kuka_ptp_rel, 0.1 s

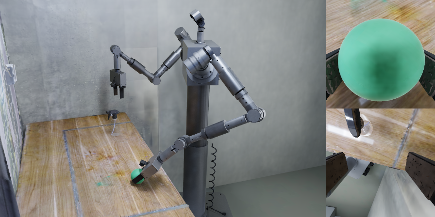R joints 146 -109 -75 -83 0 130 -16, 533 -177 258, 0 0 -100, 55 -83 0, 76. L joints 124 86 -73 -104 -6 15 -14, 381 476 31, 68 -21 -70, -30 -96 0, 68. Torso joints 397. Base. Camera 295 1855 899, -3 -94 -34, -100 3 0

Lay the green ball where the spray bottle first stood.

R: GRIP(76.4)
L: PTP_REL {A1 0.00, A2 0.04, A3 0.00, A4 -0.37, A5 0.13, A6 0.71, A7 -0.06}
L: GRIP(62.9)
